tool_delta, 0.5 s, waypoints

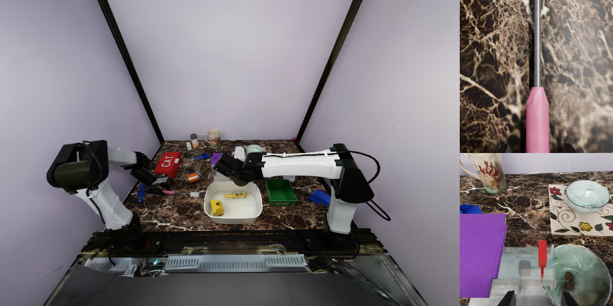R 37 449 439, 0 52 86, 100 2 -1, 36. L -361 627 406, 50 86 -6, -11 -1 -99, 41. Camera 643, 0 65 76, 100 0 0

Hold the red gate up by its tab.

R505503499499501499499 L500500500501500500459
